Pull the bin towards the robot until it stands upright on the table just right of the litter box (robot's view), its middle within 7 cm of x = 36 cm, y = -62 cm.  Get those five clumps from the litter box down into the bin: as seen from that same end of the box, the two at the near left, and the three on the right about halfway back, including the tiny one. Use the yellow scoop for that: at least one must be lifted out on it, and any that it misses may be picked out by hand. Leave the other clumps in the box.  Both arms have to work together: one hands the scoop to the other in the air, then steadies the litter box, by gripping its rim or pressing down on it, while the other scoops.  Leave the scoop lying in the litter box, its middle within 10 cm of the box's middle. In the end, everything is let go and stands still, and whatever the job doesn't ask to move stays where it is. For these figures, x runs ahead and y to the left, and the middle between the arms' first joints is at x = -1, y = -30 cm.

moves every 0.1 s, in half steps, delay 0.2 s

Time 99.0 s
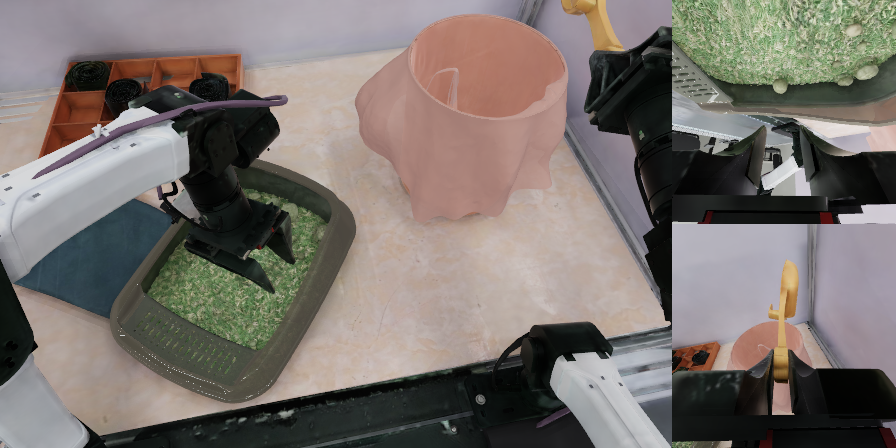C558 R564582358503490600598518499016 L474649325518597487548503588042

L500512500507506495492
L498524498510512492492
L491548482510518490487
L483562470511522488492
L489564471511518488491
L500558480511514488495
L510550490508508489500
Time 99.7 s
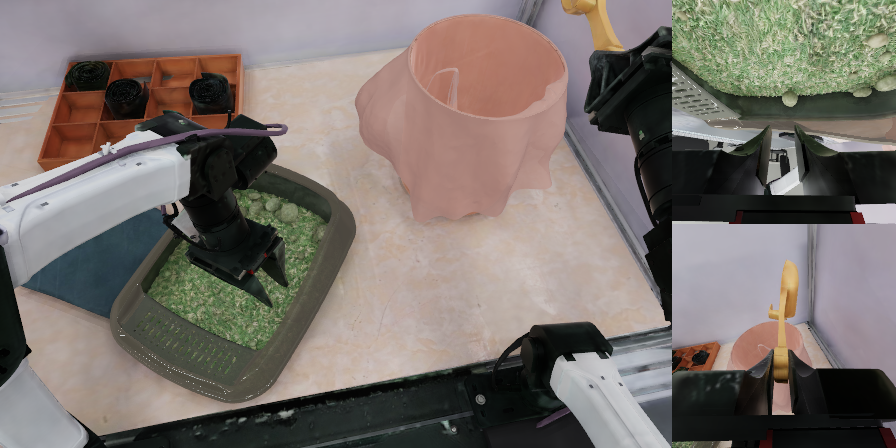C558 R564582358503490600598518499016 L471657321517597485554503584028

L512546492506506491500
L510534490503504495500
L505530485499504496500
L503520486
L502516488
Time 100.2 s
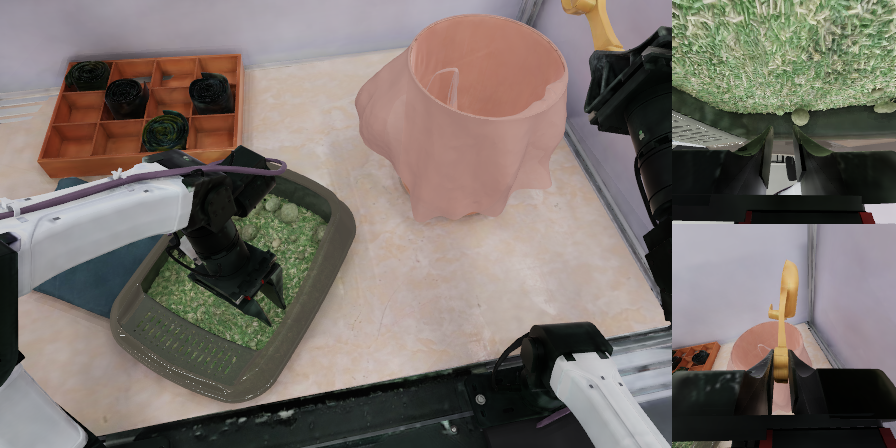C558 R564582358503490600598518499016 L471666318518597486557501582024

L502514490
L502512490
L502512490
L502512490
L502510492
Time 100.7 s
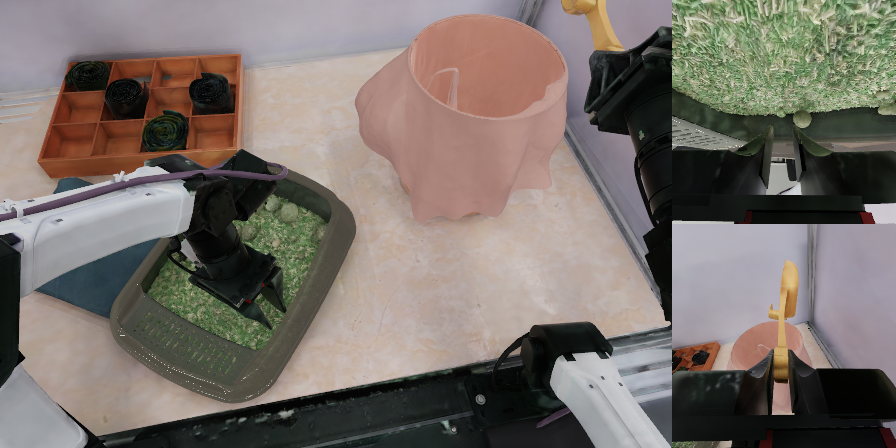C558 R564582358503490600598518499016 L471667317518597486557501582024

L503506495
L502504498
hold
hold
hold
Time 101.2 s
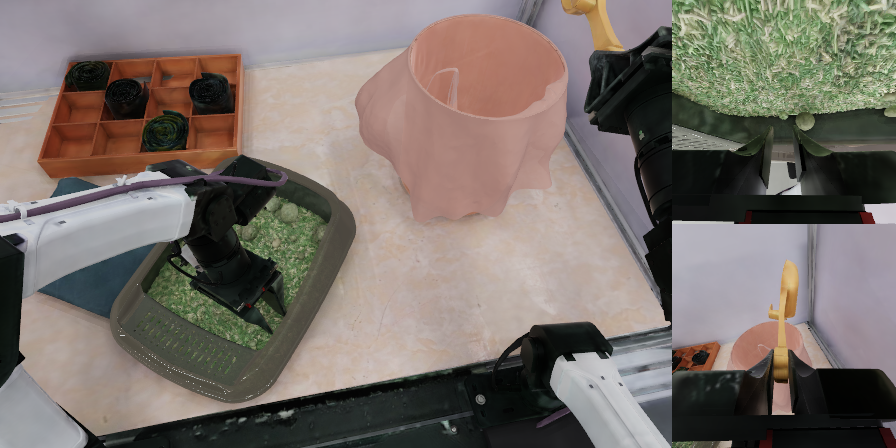C558 R564582358503490600598518499016 L471668316520597485557501582024

hold
L502508502502500500500
L505516505
L508524502
L508528500
L505524497
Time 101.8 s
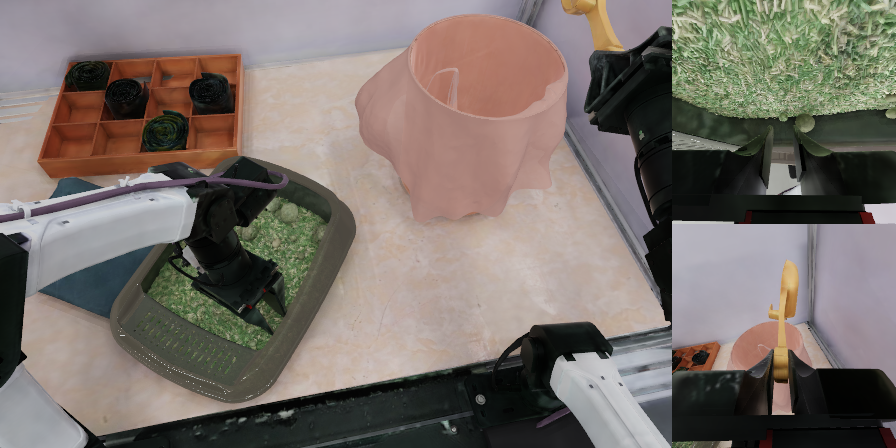C558 R564582358503490600598518499016 L472669316520597485558501581024

L502518498
L500510500502496500500
L500504502
L501498504
L501498504
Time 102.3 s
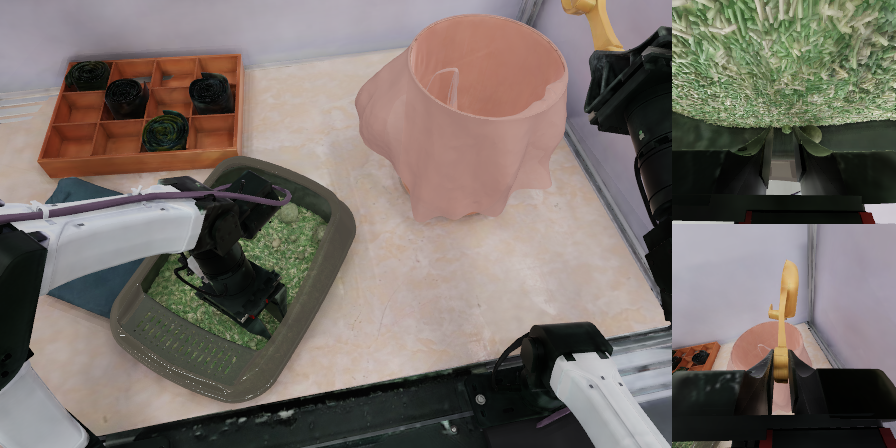C558 R564582358503490600598518499016 L472674314520597484559501581024

L501498504500496502477
L501498504500496502477
L501498504500496502486
L501496506502496500490
L501498506502498500490
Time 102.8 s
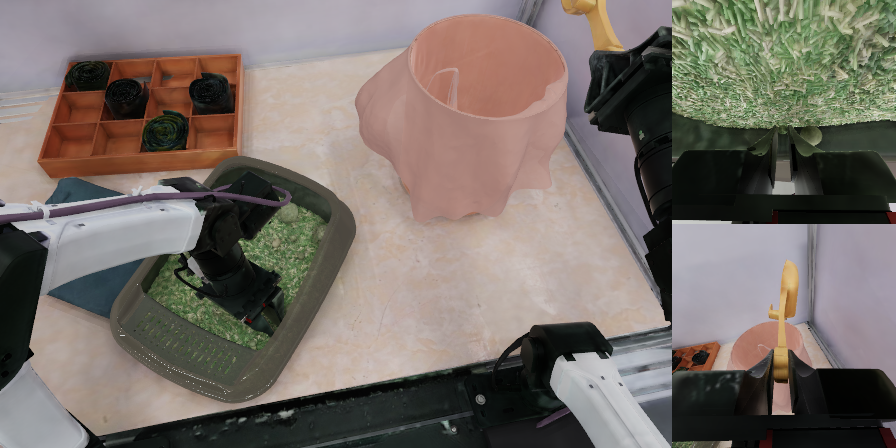C558 R564582358503490600598518499016 L472674314520597485559501581011

L501498506502498500490
L501498506
L501498504
L501498504
L501498504
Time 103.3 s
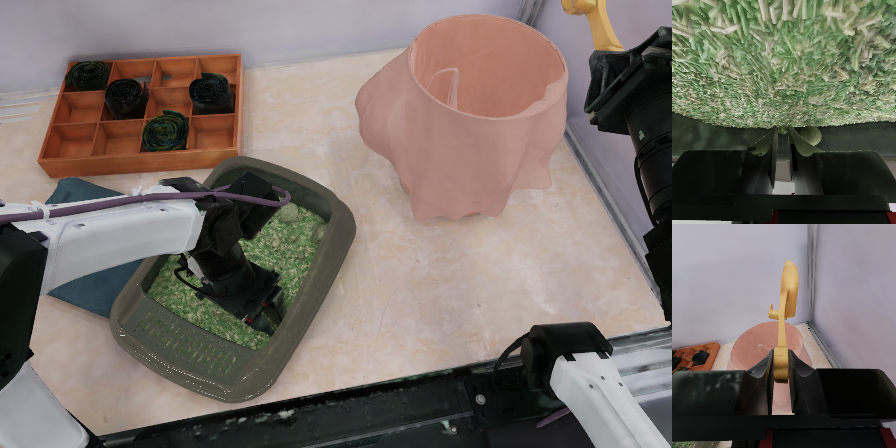C558 R564582358503490600598518499016 L472674314520597484558501582011

L501498504
L501498504
L501498504
L502498502
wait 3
L485480485491502504490
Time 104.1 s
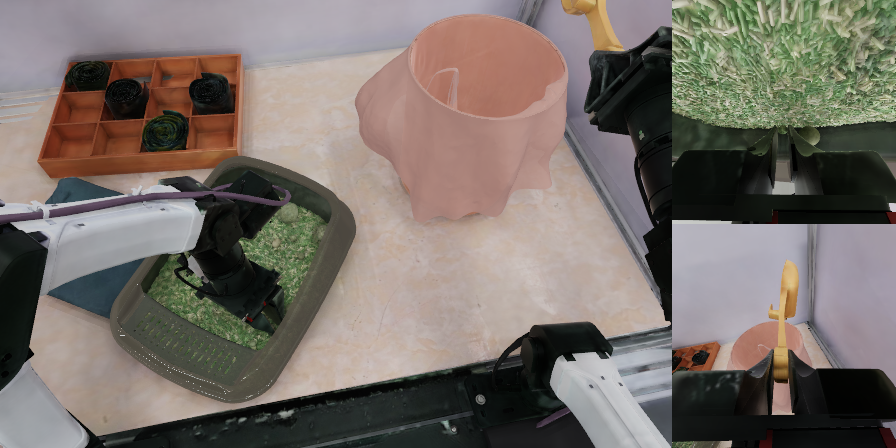C558 R564582358503490600598518499016 L472674315519597485557501582011

L471460472484502509490
L458414477485504513490
L446374483487506514490
L460356518516524513490
L473356544538542514490
L498390549556560517490
L515420550563572521490
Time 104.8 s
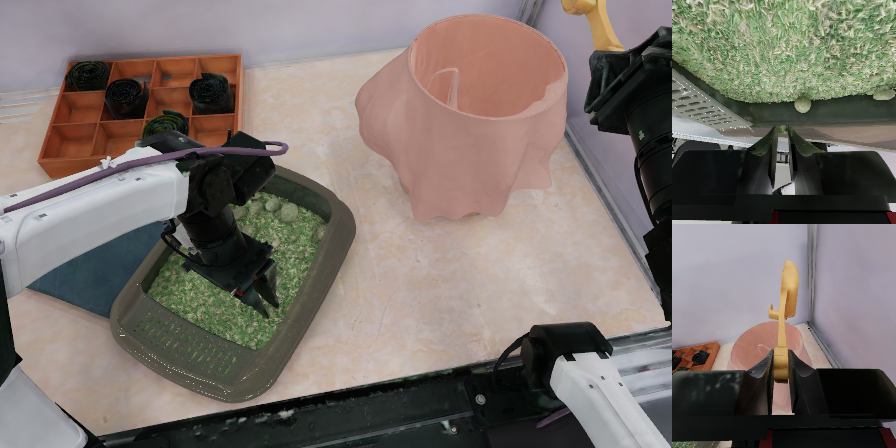C558 R564582358503490600598518499016 L470656319515598487560501580011

L526438542565578523490
L529440549567578523490
L533434558569578522490
L542432565572578518490
L548428569574578517490
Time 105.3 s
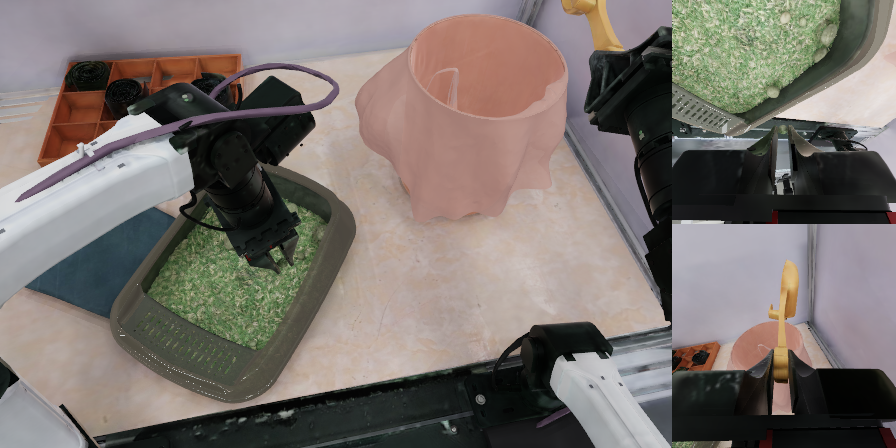C558 R564582358503490600598518499016 L477640328510598519588483544011

L553426570577578515490
L560418569579578514490
L566406570582578508490
L577382572588576499490
L585362574592576488490
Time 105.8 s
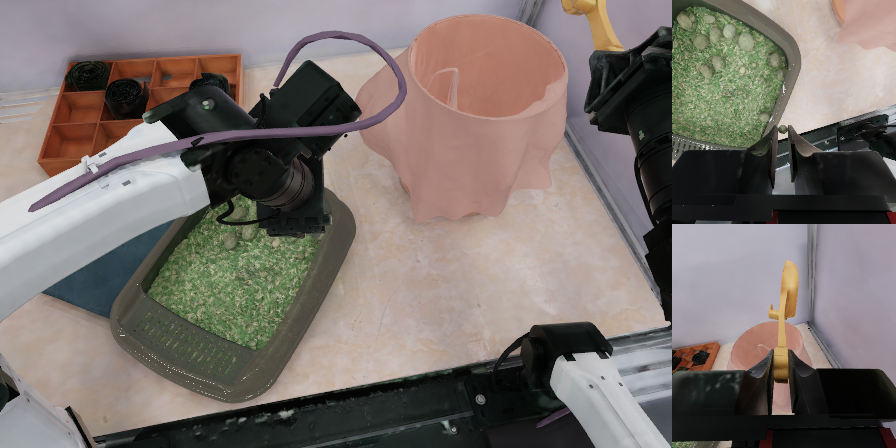C558 R564582358503490600598518499016 L487632336518586547598484491011

L591342577595570474490
L595334576593566465490
L595336576588560458490
L593336578583556453490
L588372591569542461490
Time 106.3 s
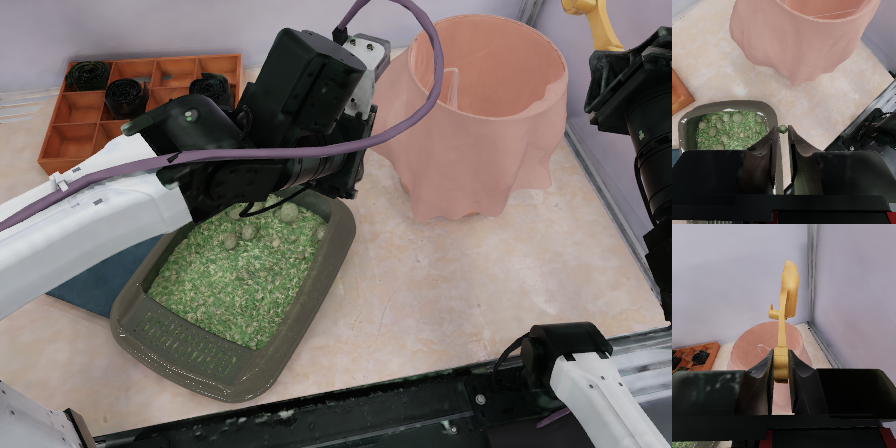C558 R564582358503490600598518499016 L503612347549556567584492446011

L588406601555530468490
L599460607536518483490
L603496608522510492490
L596508603513506494490
L590508600511504496490
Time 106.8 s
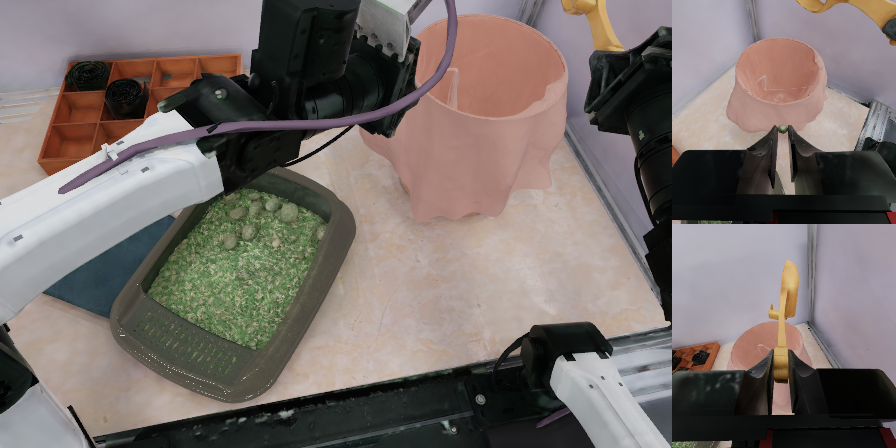C558 R564582358503490600598518499016 L520599363569528567571497429011

L570518581506504501490
L552536565499502506490
L530550545494502511490
L520550534494502511490
L511534527496502507490
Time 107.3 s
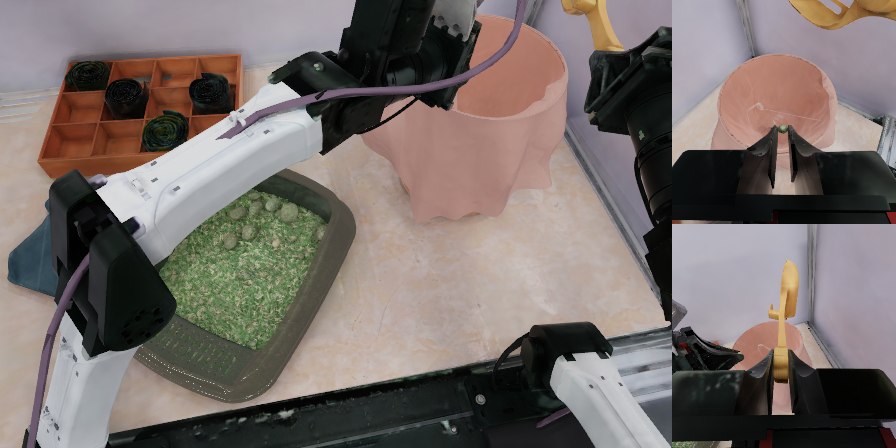C558 R564582358503490600598518499016 L537606379569528567570498428011

L507516524
L502498519
L501484516507502495490
L497484514507502495490
L497484514507502495490
